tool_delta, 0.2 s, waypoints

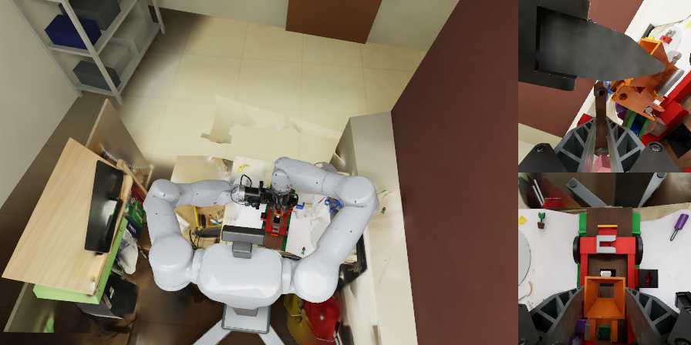R 111 1226 474, -2 96 -27, -98 4 20, 36. L 111 1230 548, 99 13 -1, -11 86 -49, 9. Camera 1355, 2 88 48, 100 -2 0

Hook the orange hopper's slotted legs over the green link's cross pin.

R500500500500500500464 L501503500503501505491
